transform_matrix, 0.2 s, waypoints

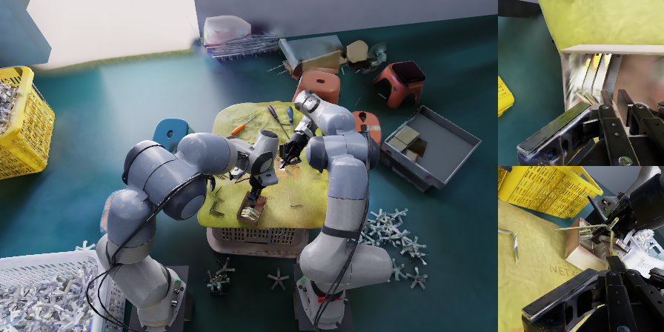R 463 -181 117, -80 56 -20, 32 69 65, 2. L 312 -53 63, -39 17 -91, 83 -37 -42, 14. Camera -190 -26 1188, 52 -1 -85, -2 -100 0
right matrix: -0.503 0.320 -0.803 0.463 -0.462 0.686 0.562 -0.181 0.731 0.653 -0.197 0.117; gripper: 0.002
left matrix: 0.404 0.829 -0.386 0.312 0.915 -0.368 0.166 -0.053 -0.004 -0.420 -0.908 0.063; gripper: 0.014

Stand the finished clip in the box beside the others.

right matrix: -0.476 0.299 -0.827 0.439 -0.487 0.693 0.531 -0.156 0.732 0.656 -0.184 0.119; gripper: 0.000
left matrix: 0.412 0.829 -0.378 0.313 0.911 -0.373 0.174 -0.052 0.003 -0.416 -0.909 0.103
